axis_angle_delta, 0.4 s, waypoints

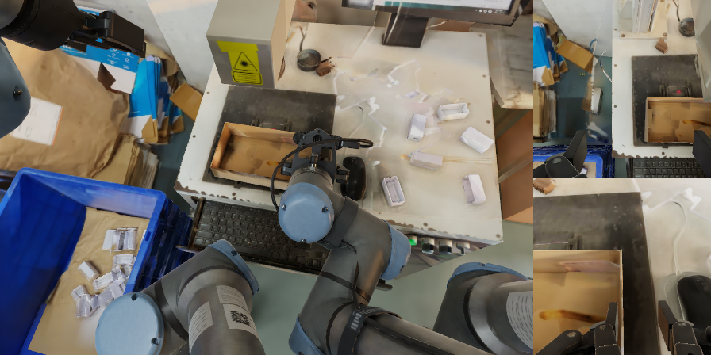R 398 3 99, 65 -1 -76, 0 -100 1, 36. L 374 307 430, 49 0 -87, -1 -100 0, 88. Camera 75 -5 755, 38 16 -91, 19 -98 -9

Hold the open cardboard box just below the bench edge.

right position: 0.0 0.9 -1.0; rotation: -0.42 -0.91 -0.07 0.1; gripper: 3.4
